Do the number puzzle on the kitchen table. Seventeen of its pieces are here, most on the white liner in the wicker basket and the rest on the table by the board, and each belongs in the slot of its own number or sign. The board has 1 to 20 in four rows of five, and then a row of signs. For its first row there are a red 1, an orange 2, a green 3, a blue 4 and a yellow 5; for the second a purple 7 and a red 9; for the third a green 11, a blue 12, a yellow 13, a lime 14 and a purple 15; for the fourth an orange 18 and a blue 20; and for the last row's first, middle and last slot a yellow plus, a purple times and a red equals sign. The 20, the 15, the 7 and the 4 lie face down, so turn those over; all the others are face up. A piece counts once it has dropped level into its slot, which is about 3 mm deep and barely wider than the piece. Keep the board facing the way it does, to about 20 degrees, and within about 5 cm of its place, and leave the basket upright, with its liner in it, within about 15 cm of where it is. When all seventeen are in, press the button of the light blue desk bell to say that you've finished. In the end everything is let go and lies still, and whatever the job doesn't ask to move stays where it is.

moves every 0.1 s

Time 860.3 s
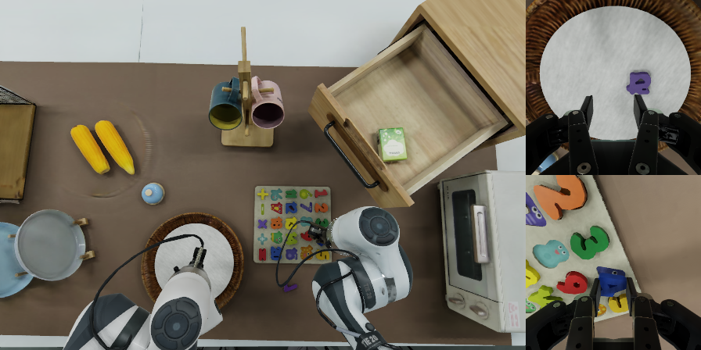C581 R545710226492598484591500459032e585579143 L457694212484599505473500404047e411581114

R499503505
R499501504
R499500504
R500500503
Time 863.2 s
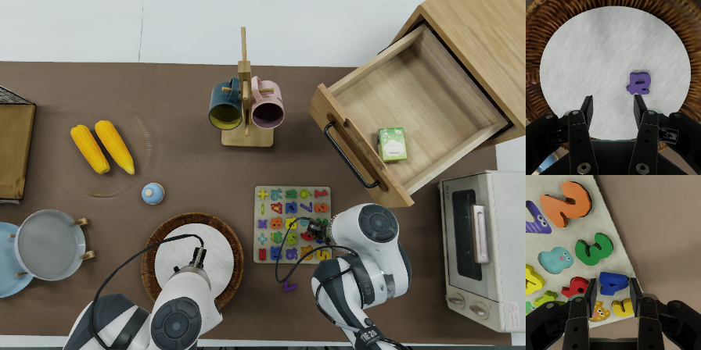C581 R545710228492599485591501458041e585579145 L457694212484599504473500404047e411581114

R501487499505500497500
R502490498507500496500
R502493498509500495500
R502496498510500495460
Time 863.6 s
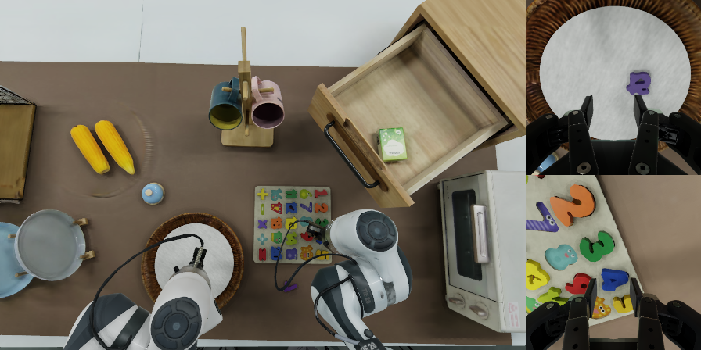C581 R545708229495599490591501458040e585579142 L457694212484599504473500404047e411581114

R501498498510500495460
R501500498509500496461
R500501499508500497478
R500501499507500497495
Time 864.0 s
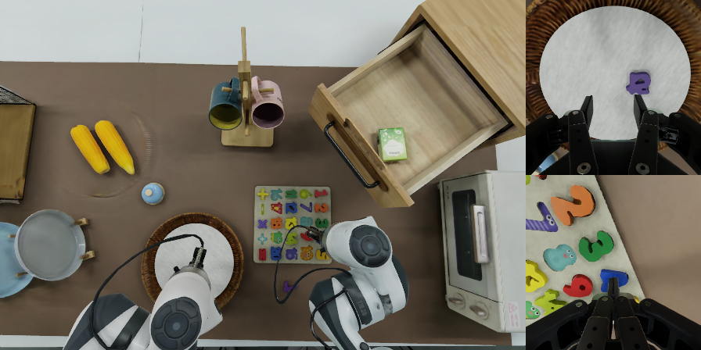C581 R545709228498600495591500458000e585578140 L457694212484599504473500404047e411581114

R500501500506500498500
R500501500505500498500
R500501500504500499500
R500502500503500499500
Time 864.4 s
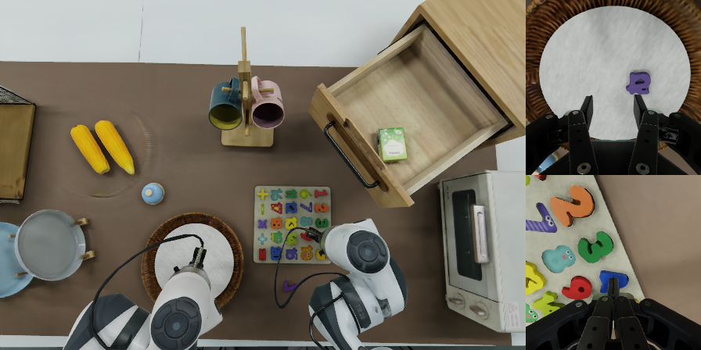C581 R545709228499600498591500458000e585578139 L457694212484599504473500404047e411581114

R500502500
R500503500
R500504500
R500504500
R500504500
R500504500
R500504500
R500504499
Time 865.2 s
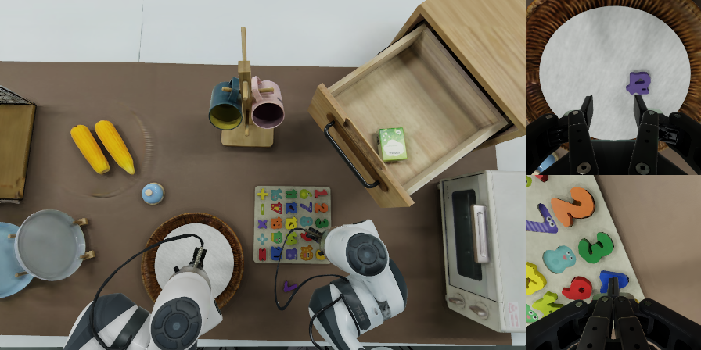C581 R545709228499600500591500458000e585578139 L457694212484599504473500404047e411581114

R500504499
R500504499
R500504499
R500504499
R500504499
R500504499
R500504499
R500504499
R500504499
R500504499
R501496499
R502487498
R515483492
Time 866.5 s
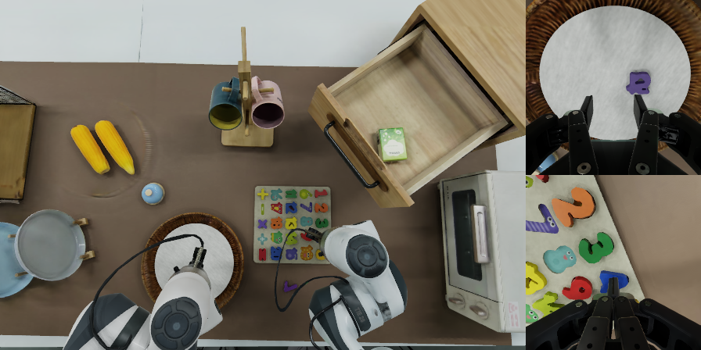C581 R545709228499600501591501458000e586578138 L457694212484599504473500404047e411581114

R528478485
R537480480
R540484477
R536487477
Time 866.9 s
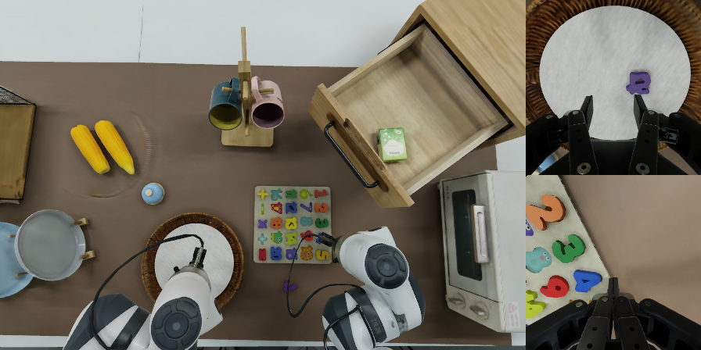C581 R554707225501600501590500457000e588576131 L457694212484599504473500404047e411581114

R530490479
R522491484
R515491488
R509492492
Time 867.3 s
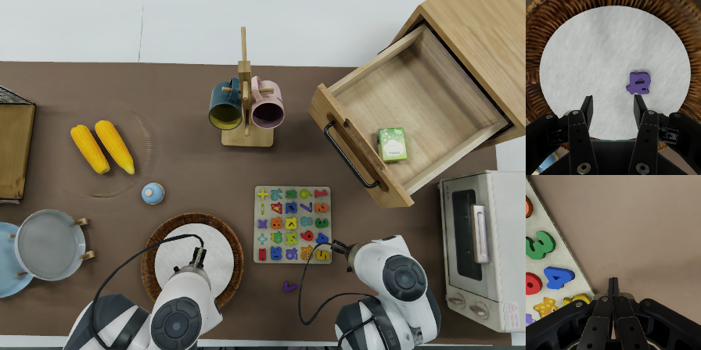C581 R560706221501600501590499457000e590576125 L457694212484599504473500404047e411581114

R505492495
R502492497
R501492498
R501492498
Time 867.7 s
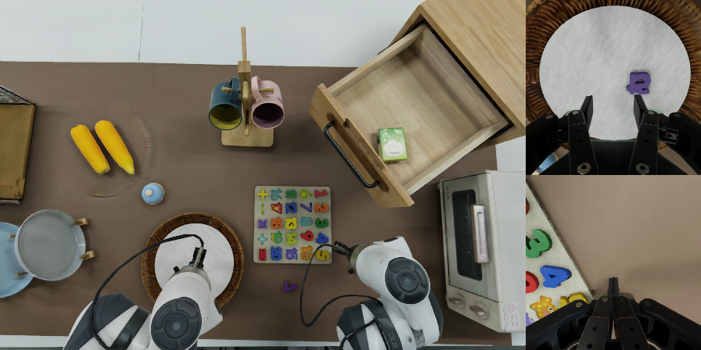C581 R561706220501600501590500457000e590576124 L457694212484599504473500404047e411581114

R501492498
R501494498
R500496499
hold
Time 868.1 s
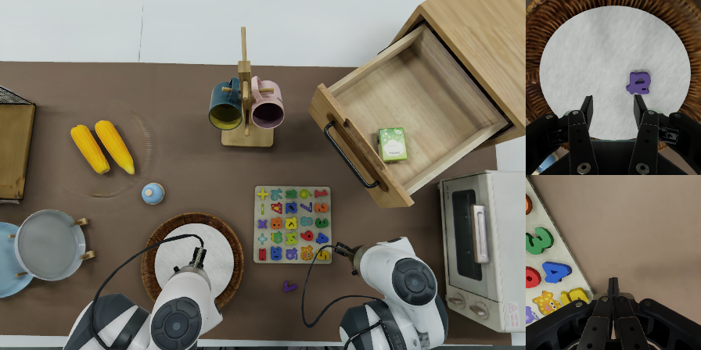C581 R562704219500600501591501458000e591576122 L457694212484599504473500404047e411581114

hold
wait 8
R498493501
R497485502
R484487510
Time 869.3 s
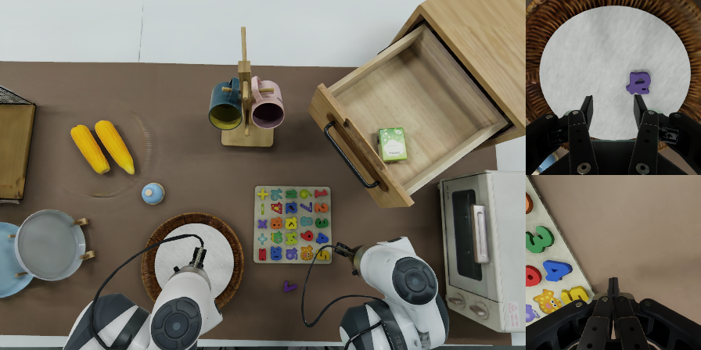C581 R561703220500600500591500458000e591576122 L457694212484599504473500404047e411581114

R471491518
R463500522
R459511523
R462517521
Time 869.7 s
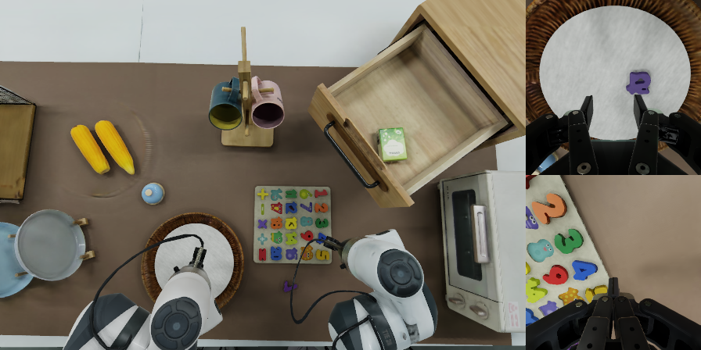C581 R553701224499600501591501459000e589576127 L457694212484599504473500404047e411581114

R467519521
R475518519
R481515517
R487513514
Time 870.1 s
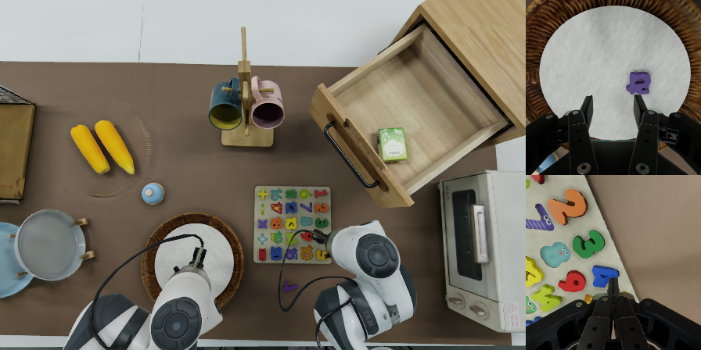C581 R547706227499600498591500459000e586577135 L457694212484599504473500404047e411581114

R491510511
R493508509503501499500
R494507508503501499500
R495505507503501498500
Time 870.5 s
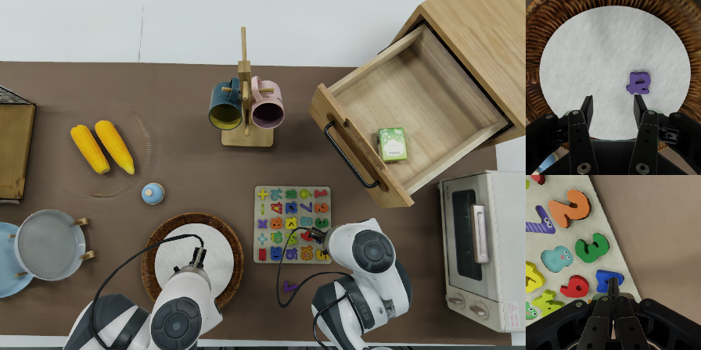C581 R546708228498600498591501458000e586578138 L457694212484599504473500404047e411581114

R495504507503501498500
R495502507503500498500
R496502507503500498500
R496503506503500498500
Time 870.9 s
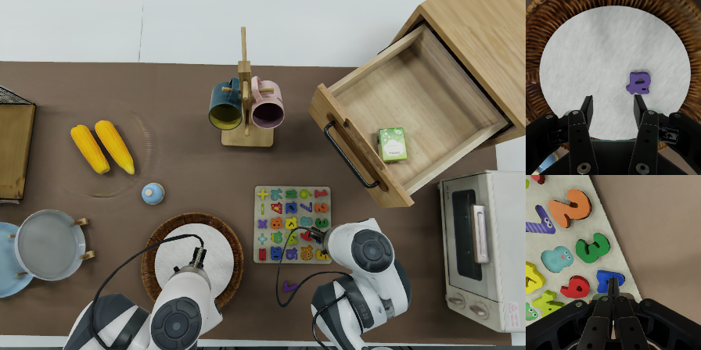C581 R546708228499600498591500458000e586578138 L457694212484599504473500404047e411581114

R496503505503500498500
R496504503
R497504502
R497504502
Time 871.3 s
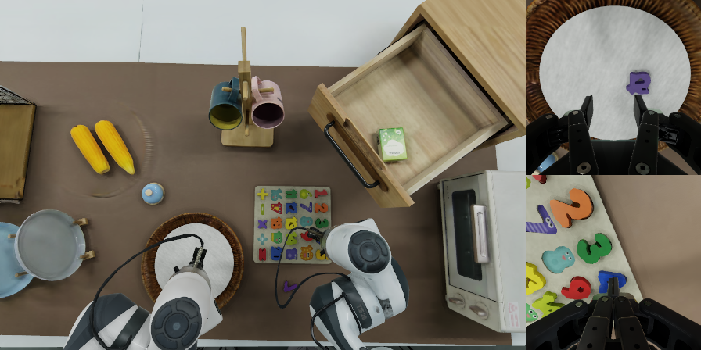C581 R545709228499600498591500458000e585578139 L457694212484599504473500404047e411581114

R498504501
R498504500
R498504500
R498504499
R499504499
R499504499
R500505499
R500505499
R500504499
R500504499
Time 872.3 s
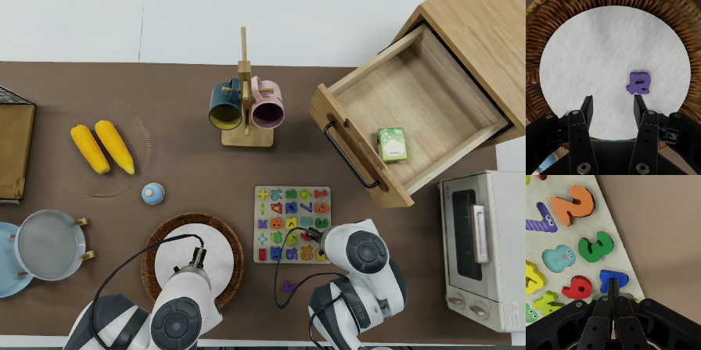C581 R545709228499600498591500458000e585578139 L457694212484599504473500404047e411581114

R500504499
R500504498
R501504498
R501504497
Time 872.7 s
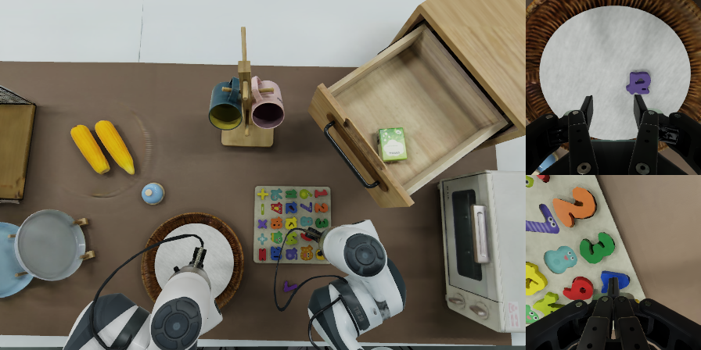C581 R544709229500600500591500458000e585578139 L457694212484599504473500404047e411581114

R501504497
R501504497
R501504497
R501504497
R501504497
R501504497
R501504497
R501504497
R502496497
R503487496
R516483490
R529478483
R539480478
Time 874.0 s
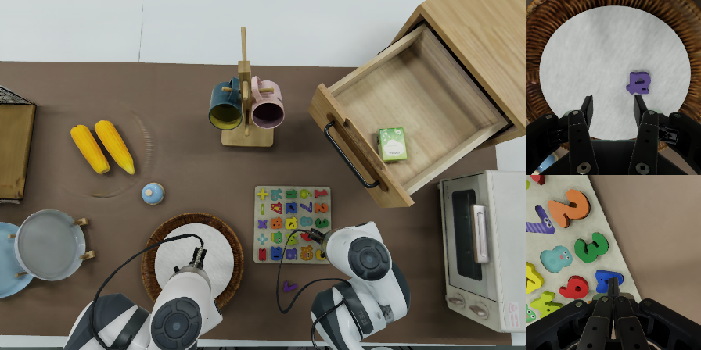C581 R546708228500600501590500457000e586577137 L457694212484599504473500404047e411581114

R544483475
R539487476
R533490478
R524491482
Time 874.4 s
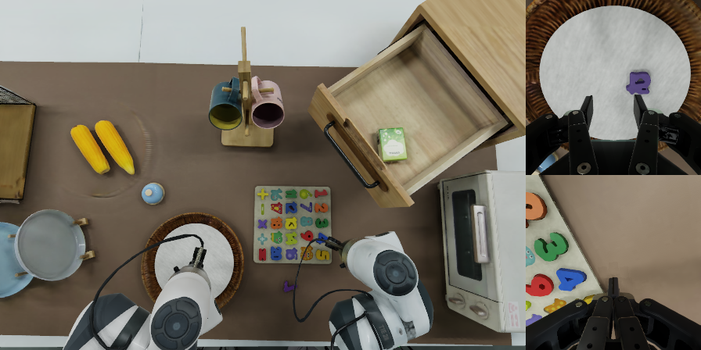C581 R558707222502600501590499457000e589576128 L457694212484599504473500404047e411581114

R518491486
R511491490
R507491493
R505491495
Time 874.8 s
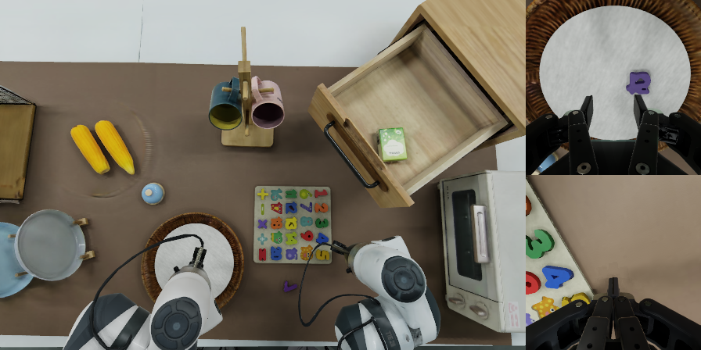C581 R560706220502600501590499457000e590576125 L457694212484599504473500404047e411581114

R504491496
R503492496
R502494496
R501497497
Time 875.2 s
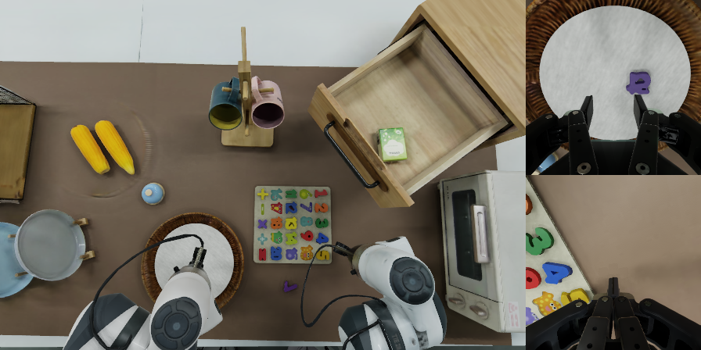C581 R561704219500600501591500458000e591576123 L457694212484599504473500404047e411581114

hold
hold
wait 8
R498493502
R497485503
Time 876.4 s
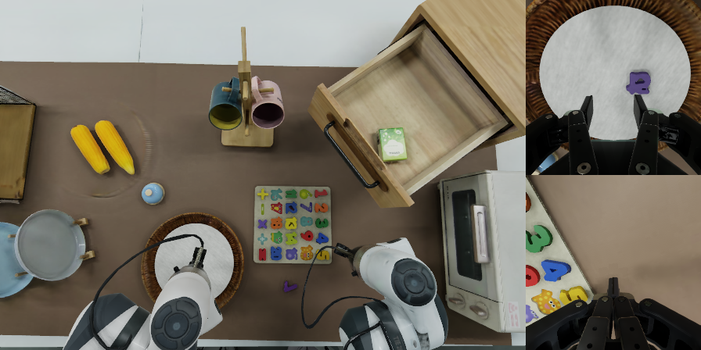C581 R561704219500600500591500458000e591576122 L457694212484599504473500404047e411581114

R484487511
R470490519
R462499523
R457510524
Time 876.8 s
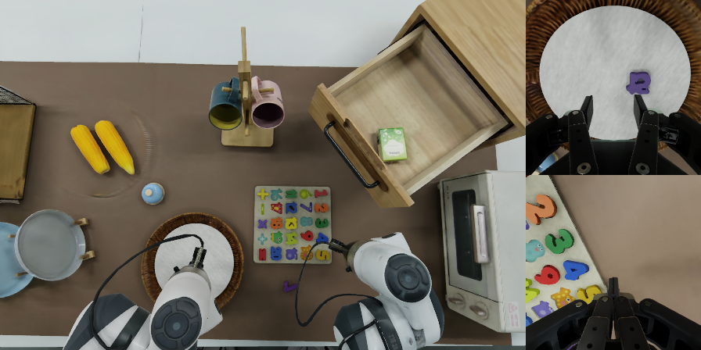C581 R557701222500600502591501459000e590576123 L457694212484599504473500404047e411581114

R460516522
R465519522
R473518520
R478515518
